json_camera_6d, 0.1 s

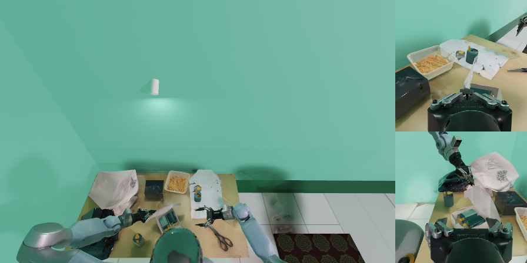R -11 548 1146, -91 26 31, 3 -71 70, 86. L -285 537 1213, 64 7 76, 62 54 -57, 0. Camera 1427, 2 -70 -72
{"right": {"position": [-0.011, 0.548, 1.146], "rotation": [-0.404, -0.648, -0.646, 0.027, -0.714, 0.699], "gripper": 0.086}, "left": {"position": [-0.285, 0.537, 1.213], "rotation": [0.447, -0.842, -0.302, 0.623, 0.535, -0.570], "gripper": 0.000}}

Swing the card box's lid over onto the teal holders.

{"right": {"position": [-0.012, 0.549, 1.146], "rotation": [-0.404, -0.647, -0.646, 0.027, -0.715, 0.699], "gripper": 0.086}, "left": {"position": [-0.267, 0.547, 1.204], "rotation": [0.479, -0.830, -0.287, 0.613, 0.550, -0.567], "gripper": 0.000}}
